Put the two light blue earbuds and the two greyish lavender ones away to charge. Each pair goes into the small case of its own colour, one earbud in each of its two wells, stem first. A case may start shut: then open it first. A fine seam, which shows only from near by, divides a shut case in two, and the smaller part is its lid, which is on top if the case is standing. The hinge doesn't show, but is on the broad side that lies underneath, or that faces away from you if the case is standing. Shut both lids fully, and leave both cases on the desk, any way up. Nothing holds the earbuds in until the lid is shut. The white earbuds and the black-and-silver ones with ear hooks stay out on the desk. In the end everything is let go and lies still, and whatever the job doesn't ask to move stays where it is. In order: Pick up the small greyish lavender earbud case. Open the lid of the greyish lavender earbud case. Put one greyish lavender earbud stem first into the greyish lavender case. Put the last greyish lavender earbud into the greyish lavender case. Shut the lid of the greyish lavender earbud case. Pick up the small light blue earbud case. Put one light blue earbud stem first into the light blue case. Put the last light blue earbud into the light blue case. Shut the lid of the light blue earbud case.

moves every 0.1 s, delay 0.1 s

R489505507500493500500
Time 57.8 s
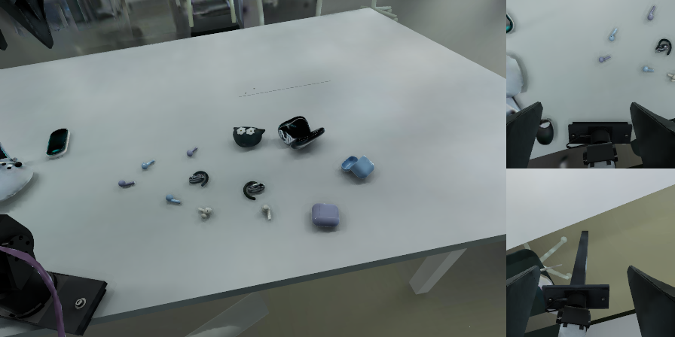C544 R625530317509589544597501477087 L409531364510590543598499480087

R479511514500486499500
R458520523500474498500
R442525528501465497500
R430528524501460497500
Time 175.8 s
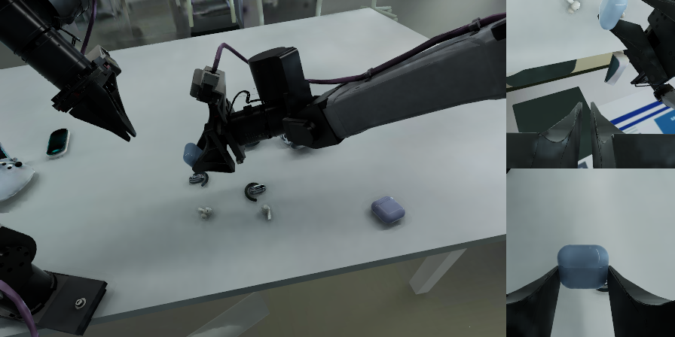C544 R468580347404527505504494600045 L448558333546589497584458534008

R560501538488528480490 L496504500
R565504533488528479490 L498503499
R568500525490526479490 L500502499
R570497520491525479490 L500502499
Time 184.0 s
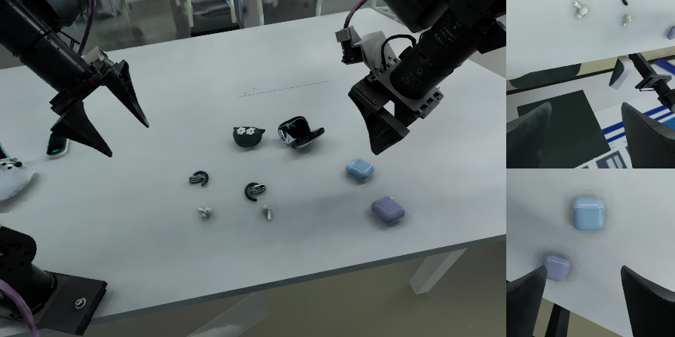C544 R548578343471590533573498568074 L447559333544590497585459534069

hold
hold
hold
hold
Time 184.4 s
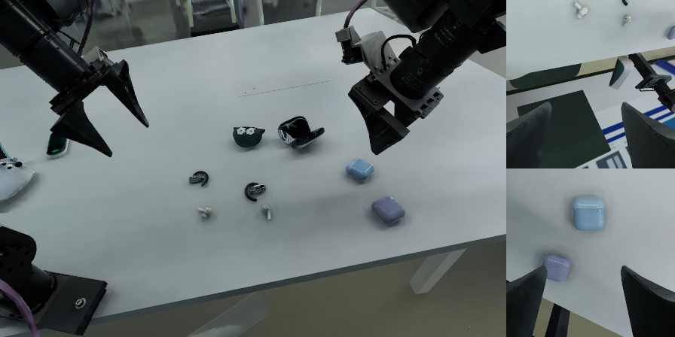C544 R548578343471590533573498568074 L447559333544590497585459534069

done
